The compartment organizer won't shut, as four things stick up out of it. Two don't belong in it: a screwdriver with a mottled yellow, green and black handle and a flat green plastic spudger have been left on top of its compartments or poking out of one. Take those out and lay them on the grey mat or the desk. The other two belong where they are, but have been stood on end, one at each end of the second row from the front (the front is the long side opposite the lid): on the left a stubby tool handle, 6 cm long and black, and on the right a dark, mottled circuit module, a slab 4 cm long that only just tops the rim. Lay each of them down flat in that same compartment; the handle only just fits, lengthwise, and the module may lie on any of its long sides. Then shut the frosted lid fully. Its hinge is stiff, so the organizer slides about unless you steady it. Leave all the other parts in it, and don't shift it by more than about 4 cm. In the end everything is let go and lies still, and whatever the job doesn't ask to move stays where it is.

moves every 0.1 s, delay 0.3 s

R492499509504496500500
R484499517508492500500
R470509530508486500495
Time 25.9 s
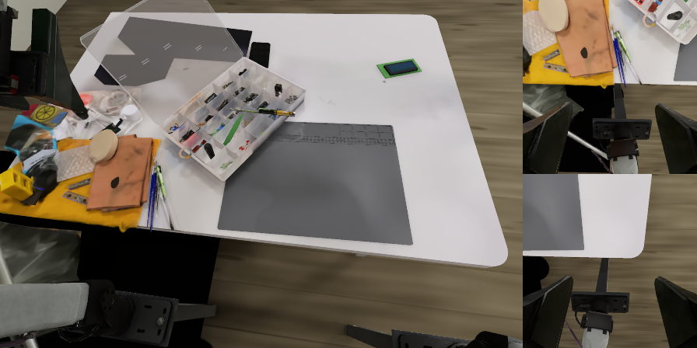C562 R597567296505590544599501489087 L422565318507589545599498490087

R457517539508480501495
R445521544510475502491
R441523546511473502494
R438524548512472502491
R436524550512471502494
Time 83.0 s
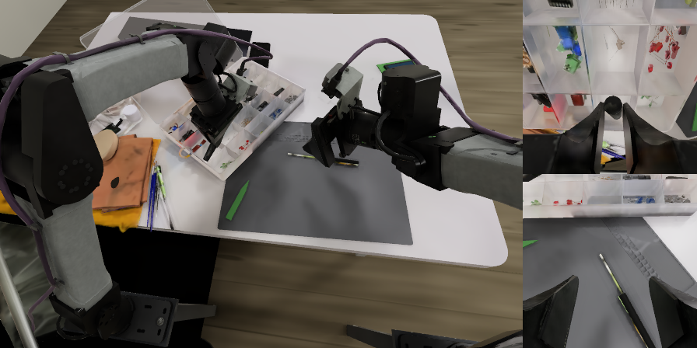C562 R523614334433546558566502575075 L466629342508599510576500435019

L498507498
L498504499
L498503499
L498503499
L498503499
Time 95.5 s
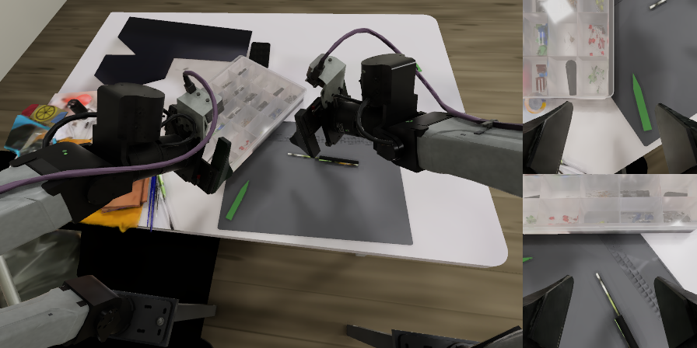C562 R517614340432546557565502576086 L472607317550565557576498435087

L502476506505502496500
L504475507506502496500
L504474507506502496500
L504477507506502496500
L502484504505502498500
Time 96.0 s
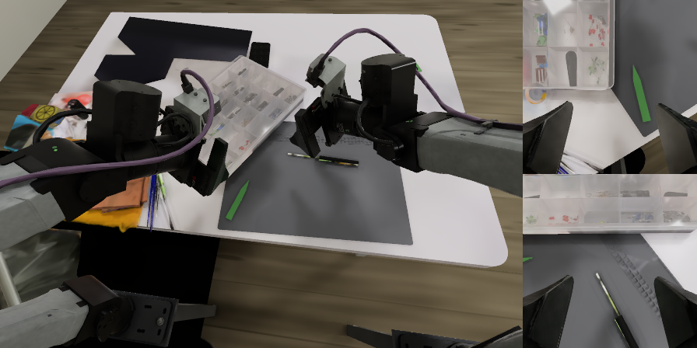C562 R517614340432546557565502576086 L470608316549568555577497436087

L501493502503501499500
hold
hold
hold
hold
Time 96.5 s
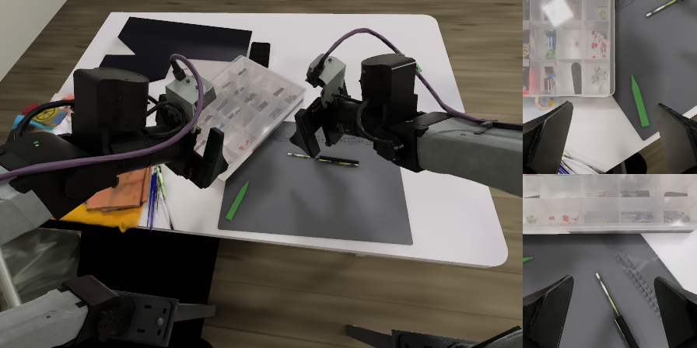C562 R517614340432546557565502576086 L471602318552563558576498435087

hold
hold
hold
hold
hold
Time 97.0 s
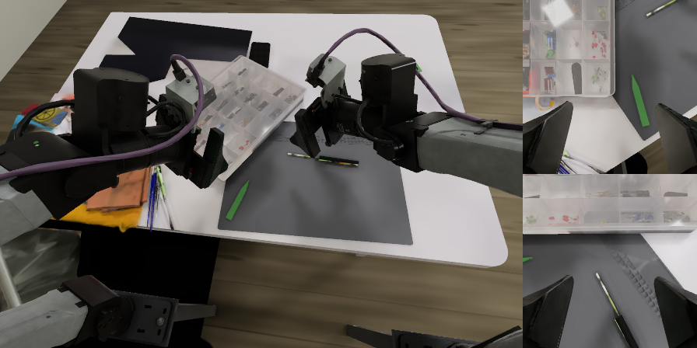C562 R517614340432546557565502576086 L471602318552563558576498435087

hold
hold
hold
hold
hold
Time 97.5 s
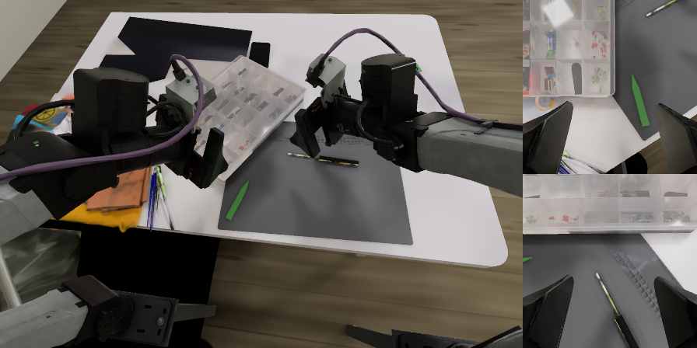C562 R517614340432546557565502576086 L471602318552563558576498435087

done
